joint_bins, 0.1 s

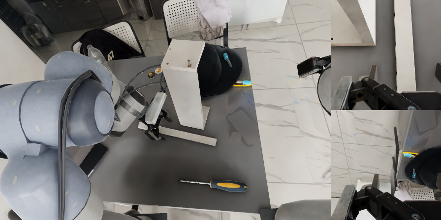R joints -2 -62 -9 -159 -5 125 -6, 346 -323 385, 45 0 -90, 1 100 0, 88. L joints -12 17 8 -141 -49 137 -32, 410 150 20, -18 -47 -86, -94 35 0, 88. Camera -12 -15 868, 52 17 -83, -2 -98 -21

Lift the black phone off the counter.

128 128 128 128 128 128 128 255 128 126 129 128 131 127 127 255
